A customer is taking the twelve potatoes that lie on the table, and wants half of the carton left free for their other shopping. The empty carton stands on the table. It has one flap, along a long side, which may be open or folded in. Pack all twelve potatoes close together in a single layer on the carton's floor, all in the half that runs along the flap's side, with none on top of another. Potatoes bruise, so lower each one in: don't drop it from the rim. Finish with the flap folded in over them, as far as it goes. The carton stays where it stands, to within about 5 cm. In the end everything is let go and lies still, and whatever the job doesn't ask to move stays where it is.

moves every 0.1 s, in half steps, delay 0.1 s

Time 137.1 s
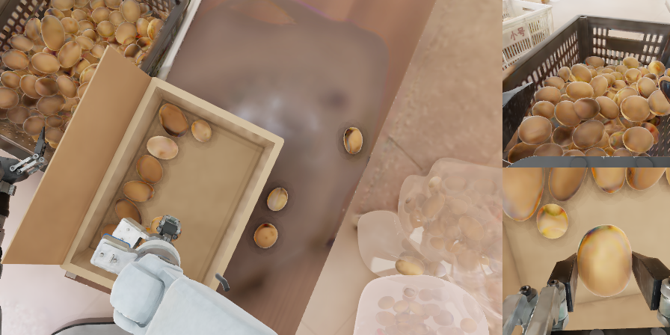C583 R482728229501598518552484584045e531577202 L411730282516527595599499483101e392723121

R474554514502520498490e485564565
R476560516504522499490e500580571
R475562506502520502490
R484536502500512500490
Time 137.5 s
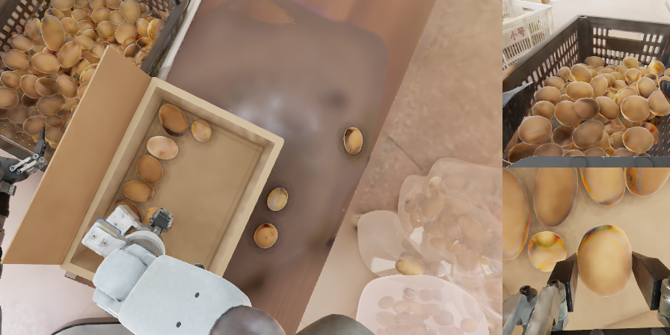C583 R479739231505598520563482576045e526588214 L411730282516527595599499483101e392723121

R488528504e523554533
R489530510e540564537
R488534502
R490526501
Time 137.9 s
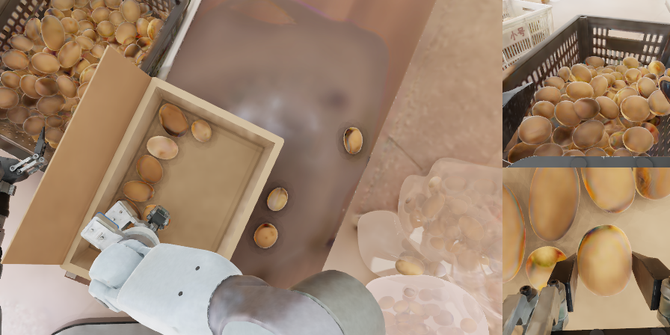C583 R477744232506598519564482575045e529598220 L411730282516527595599499483101e392723121

R493520505e527546518
R497514505e539548516
R494514499
R492512503
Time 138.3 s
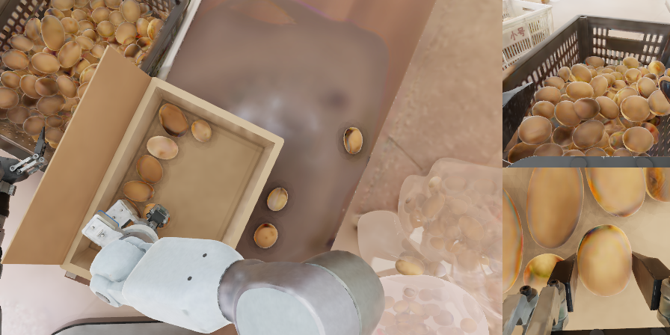C583 R477748232506598519564482575045e532605223 L411730282516527595599499483101e392723121

R495514505
R497514505e518534510
R499510504500500500514e524534509
R496506501500500502509
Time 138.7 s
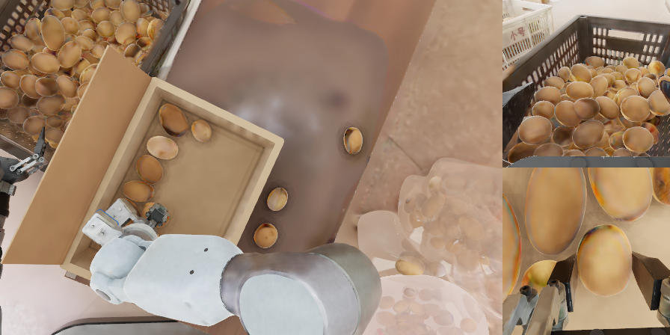C583 R476750233506598519564482575046e533609224 L411730282516527595599499483101e392723121

R496502503500500502507
hold
hold
hold
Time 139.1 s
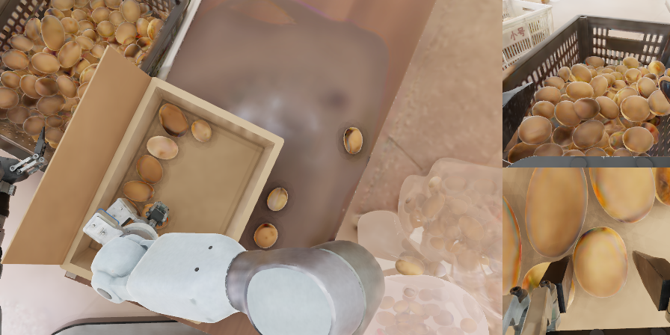C583 R476750233505598519564482575053e535609224 L411730282516527595599499483101e392723121

hold
R498486500
R498470498
R500442498502502502500
R502422498502504502500
R525406506503510504500
